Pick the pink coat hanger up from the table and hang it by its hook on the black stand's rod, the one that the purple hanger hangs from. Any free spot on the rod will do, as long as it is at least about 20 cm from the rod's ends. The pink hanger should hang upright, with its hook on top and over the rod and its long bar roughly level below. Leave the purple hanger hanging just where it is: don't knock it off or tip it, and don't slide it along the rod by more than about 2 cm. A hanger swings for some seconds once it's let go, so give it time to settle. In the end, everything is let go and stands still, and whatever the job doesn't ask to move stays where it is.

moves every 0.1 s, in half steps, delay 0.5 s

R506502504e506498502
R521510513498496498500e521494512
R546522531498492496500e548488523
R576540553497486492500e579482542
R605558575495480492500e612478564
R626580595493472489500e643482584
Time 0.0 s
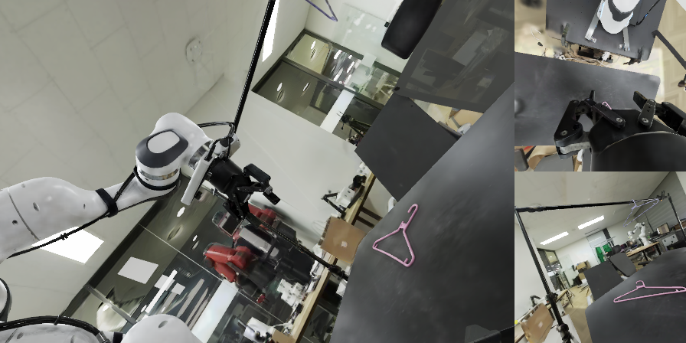C489 R531486405481598503443486581088e433401362

R640604616493468489500e667492604
R645630632493462489500e684508619
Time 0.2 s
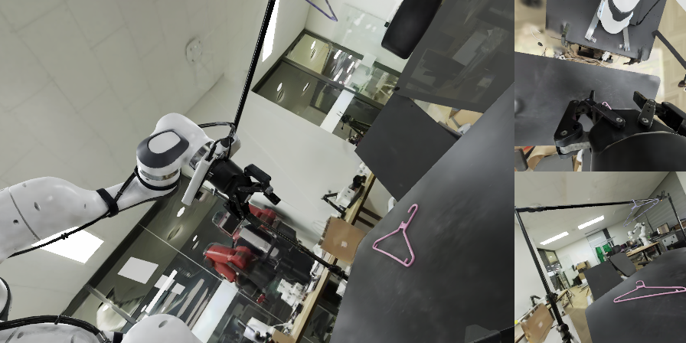C489 R532487406481598503442486580088e433401362

R642654648495460492500e691528632
R631676659495456492500e693550640
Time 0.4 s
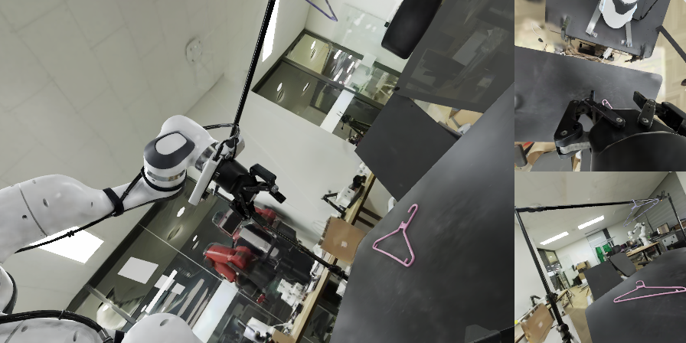C489 R536490409483599502440488579088e437400364

R596632615496468496500e643546604
R584644618498468494500e633562605
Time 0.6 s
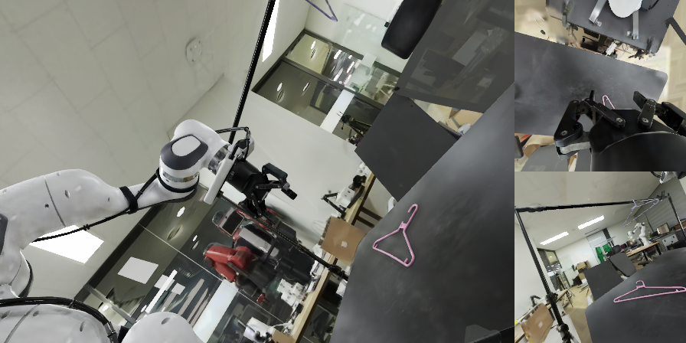C489 R544495416487599501435491575088e446399369

R576656624501464492500e623578607
R567680637503460490500e622598613
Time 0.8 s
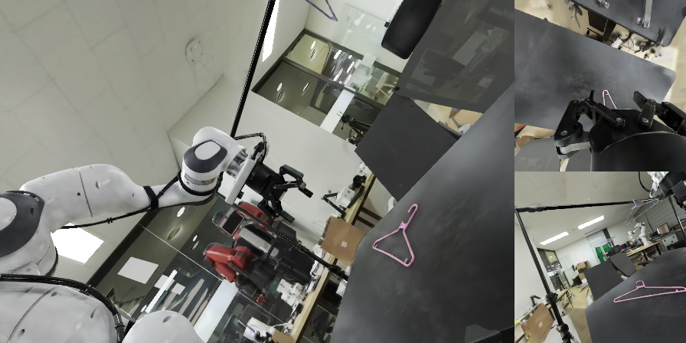C489 R553504426490599498428494569088e457399376

R548702644505460492500e620614619
R531708636504462494500e608624614
